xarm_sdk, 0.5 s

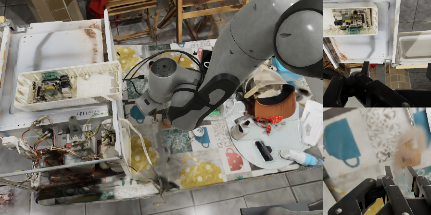R 438 -48 62, 0 0 -100, -27 -96 -1, 28. L 352 402 582, 49 -2 -87, 0 100 -2, 89. Camera 65 10 904, 45 -8 -89, -9 -100 4
right.set_servo_cartesian([438.3, -47.6, 61.5, -179.7, -0.2, -15.6])
right.set_gripper_position(272)
left.set_servo_cartesian([352.2, 402.1, 582.0, -179.0, 29.3, -179.8])
left.set_gripper_position(848)

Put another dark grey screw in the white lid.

right.set_servo_cartesian([440.8, -40.7, 46.1, -179.9, 0.5, -15.1])
right.set_gripper_position(263)
left.set_gripper_position(849)
